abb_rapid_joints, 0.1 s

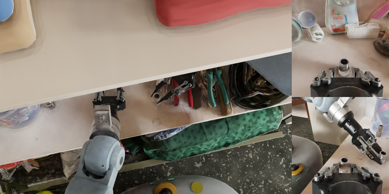R joints -19 57 -26 62 21 17 -81, 397 -35 61, -36 79 -50, 91 41 0, 26. L joints 67 -74 -3 -102 -21 29 -20, 485 85 15, 80 -17 -58, -20 -98 0, 41. Camera 136 55 1003, 28 -6 -96, -22 -98 0
T_ROB_R: MoveAbsJ [-18.6,57.3,-25.6,62.5,21.2,16.6,-81.2], vmax, fine, tool0;
T_ROB_R: g_MoveTo 26.3;
T_ROB_L: MoveAbsJ [67.1,-73.7,-3.2,-102.4,-21.2,28.7,-20.4], vmax, fine, tool0;
T_ROB_L: g_MoveTo 40.7;

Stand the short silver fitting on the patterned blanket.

T_ROB_R: g_MoveTo 0.0;
T_ROB_L: MoveAbsJ [68.2,-73.2,-3.3,-103.9,-21.3,29.0,-20.8], vmax, fine, tool0;
T_ROB_L: g_MoveTo 42.0;
